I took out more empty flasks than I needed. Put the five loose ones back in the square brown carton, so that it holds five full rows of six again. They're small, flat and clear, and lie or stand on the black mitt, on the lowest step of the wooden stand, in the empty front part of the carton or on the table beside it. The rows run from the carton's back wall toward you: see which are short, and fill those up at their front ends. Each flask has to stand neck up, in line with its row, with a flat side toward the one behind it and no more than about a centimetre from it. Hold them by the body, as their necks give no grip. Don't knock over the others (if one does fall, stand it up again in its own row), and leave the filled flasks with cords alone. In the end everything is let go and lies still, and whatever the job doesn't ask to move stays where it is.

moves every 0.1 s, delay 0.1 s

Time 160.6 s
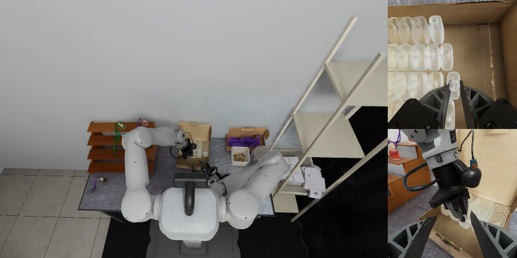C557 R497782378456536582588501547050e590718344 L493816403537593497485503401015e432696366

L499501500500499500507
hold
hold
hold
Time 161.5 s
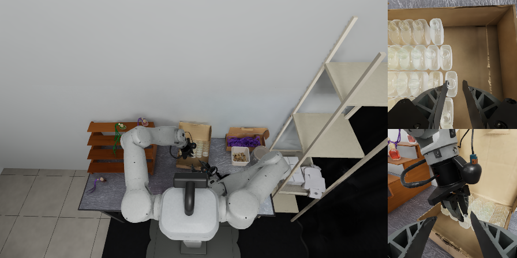C557 R497782378456536582588501547050e590718344 L493813403537593497485503401024e430693366

L500480501
L489476493501498502500
L477474483502497504500
L471472480503496505500
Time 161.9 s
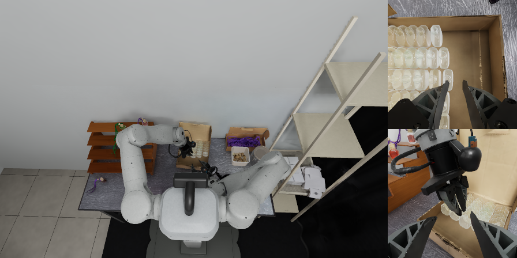C557 R497782378456536582588501547050e590718344 L490805400535594498487503401024e427686364

L471471479503495505500
L472471479502495505500
L471471480502496505500
L471471480503496505500
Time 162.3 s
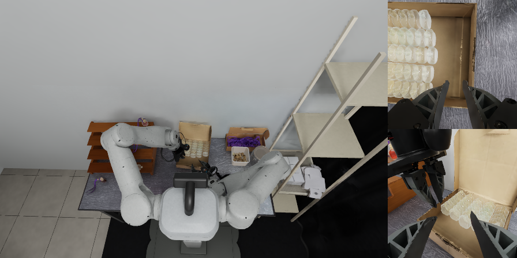C557 R497782378456536582588501547050e590718344 L478795391527596503493505400024e417674356

L471472480503495505500
L472472479503495505500
L472472480503495505500
L484481489502497502500
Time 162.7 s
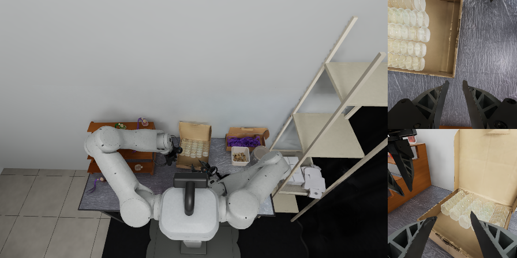C557 R497782378456536582588501547050e590718344 L465785382519598507499507400024e409664346

L496491499
L500498501
hold
hold
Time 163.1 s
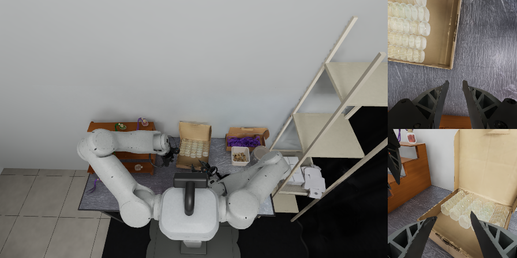C557 R497782378456536582588501547050e590718344 L463782381518598509501509400024e406661341

L492500503501500501500e497500497
L470501509503498503500e488501489
L442504514505494505500e477503479
L420507513506491507500e468507470
L410511504505491508500e464512465
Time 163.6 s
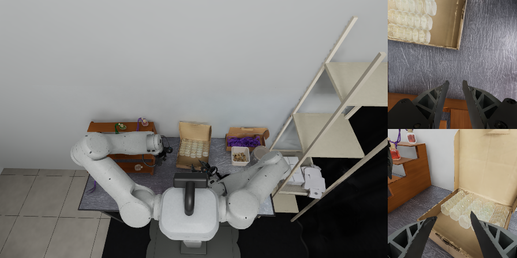C557 R497782378456536582588501547050e590718344 L451783384513598513503513401024e401662337

L411517492503491507500e464517462
L422522482501492506500e467521464
L438525476499494504500e472522468
L457522476498495503500e480520475
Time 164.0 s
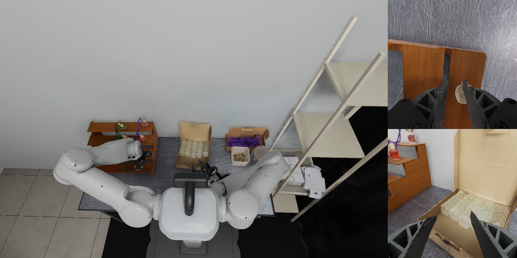C557 R497782378456536582588501547050e590718344 L413792381500598518511518402024e386669323

L476515484499497501500e488513484
L491506495e495505493
L498500501
L499499502
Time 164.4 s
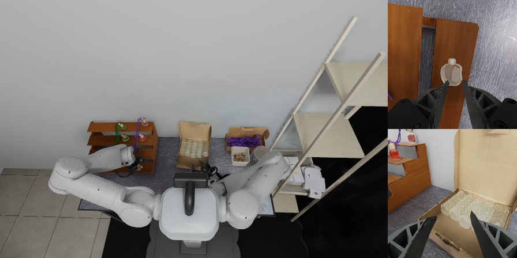C557 R497782378456536582588501547050e590718344 L404797376498599517514517402024e381673317

L499499502
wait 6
L500504500500500500523
L500508501500500500523
L500511500500500500513
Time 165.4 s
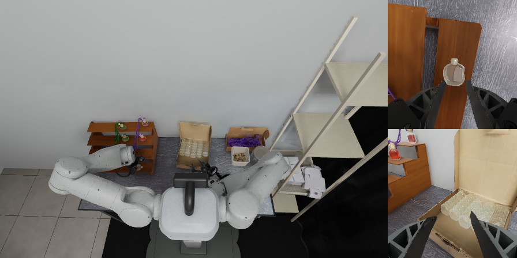C557 R497782378456536582588501547050e590718344 L404797377498598517514518403033e381674317

L500511499
L500510499
L500509499
L500507499
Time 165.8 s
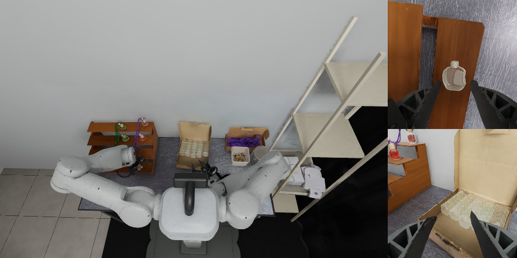C557 R497782378456536582588501547050e590718344 L404800377498598518514518403046e381676319

L499506498
L499506499
L499507499
L499507499
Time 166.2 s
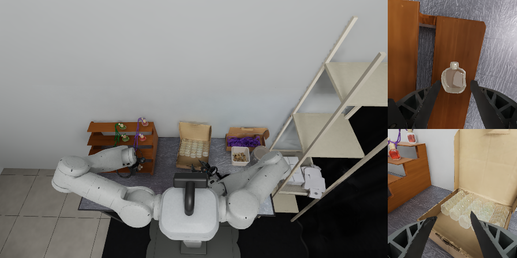C557 R497782378456536582588501547050e590718344 L404803378498598518514518403046e380678320

L499506499
L500506499
L500506499
L499506499
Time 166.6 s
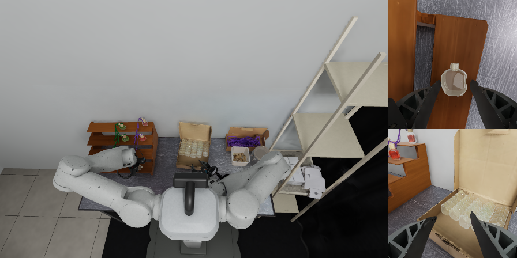C557 R497782378456536582588501547050e590718344 L404805378498598518514518403046e380680321

L499506500
L499506500
L500507499
L500505498
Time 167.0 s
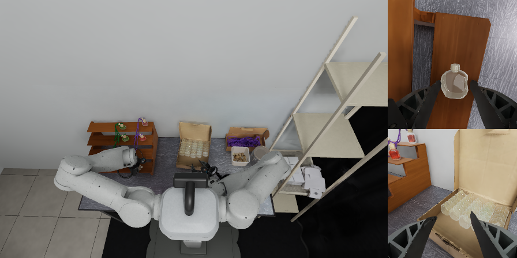C557 R497782378456536582588501547050e590718344 L404806378498598518514518403046e380681322

L500503498
L499502499
L499502499
L500501498
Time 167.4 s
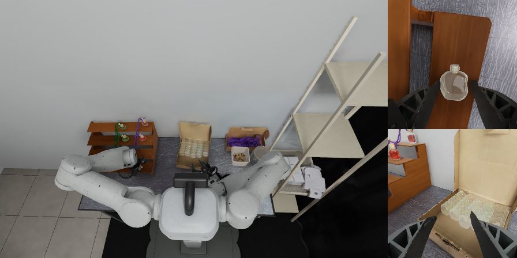C557 R497782378456536582588501547050e590718344 L404807378498598518514518403046e380681322

hold
hold
hold
hold
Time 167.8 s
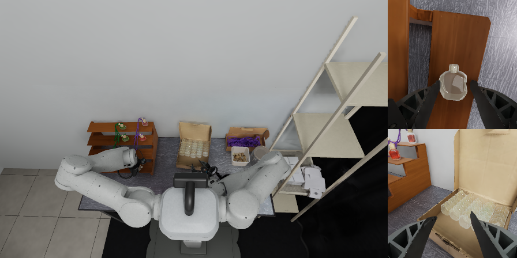C557 R497782378456536582588501547050e590718344 L404807378498598517514518403046e380681322

L500500500500501500478
L500500500500501500478
L500500500500500500487
L500500500500500500490
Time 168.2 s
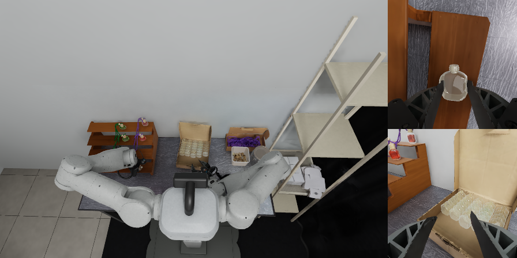C557 R497782378456536582588501547050e590718344 L404807378498598517514518403035e380681322

L500500500500500500490
L500500500500500500490
L503491500499501499490
L506482500499502498490
L518476503498505496490
L529475503496507493490
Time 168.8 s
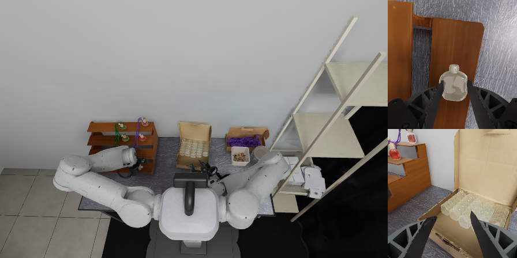C557 R497782378456536582588501547050e590718344 L406803377500599515512515402035e381679321

L534475503495508491490
L533476503495508491490
L518485503498505496490
L504495504
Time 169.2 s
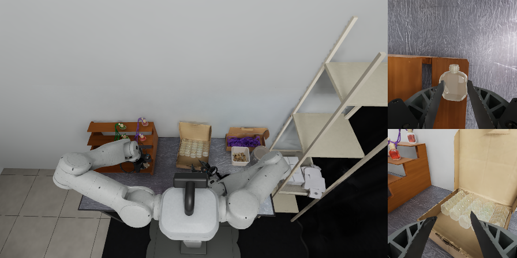C557 R497782378456536582588501547050e590718344 L419794377513599507503507400035e383675322

hold
hold
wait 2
L512504501502503496490e499504502
L543511504507509487490e495516505
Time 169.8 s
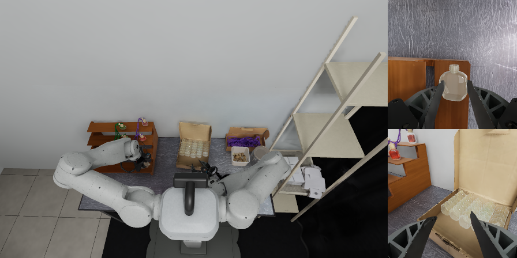C557 R497782378456536582588501547050e590718344 L420794378514599508502508400035e383675322

L580514502512514476490e490530506
L603506495514515467490e488539505
L602492489514511464490e488540500
L582481488512506468490e490535496
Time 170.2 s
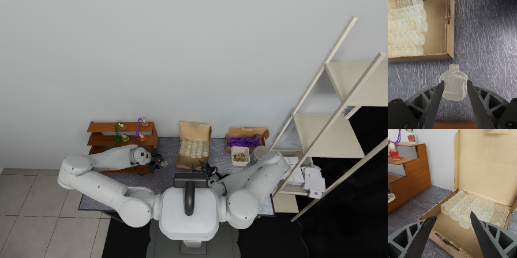C557 R497782378456536582588501547050e590718344 L453795379551584520490529405035e380685324

L549484489506502478490e493523495
L519494493501500491490e497510497
L503500497
hold
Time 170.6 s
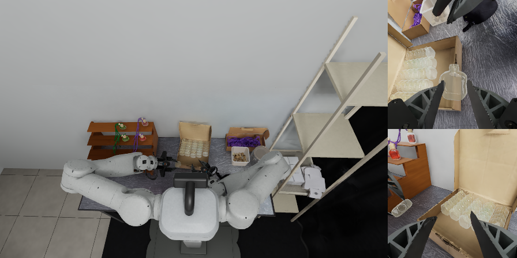C557 R497782378456536582588501547050e590718344 L470790376571567523495538408035e377693323

hold
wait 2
R498502498498500501500e501500499
R494507495493500503500e503505496
R487512491486501508500e505511492
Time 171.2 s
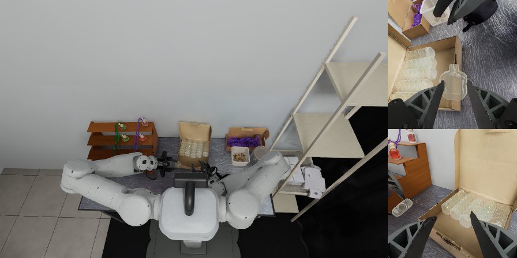C557 R496783377455538581588503547050e590718344 L470790376571567523495538408035e377693323

R481513487482502512500e506516489
R477511485479503516500e506520487
R475507485477505519500e507521484
R475500488477506521500e508521482
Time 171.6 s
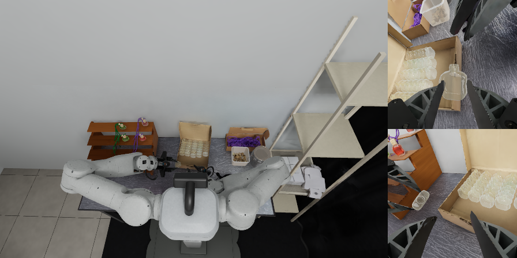C557 R488788372449549571586532540050e593724339 L470790376571567523495538408035e377693323

R477494491479506522500e508519481
R482490496482507521500e508516481
R487489499485507518500e506513483
R491489502489506514500e505510487
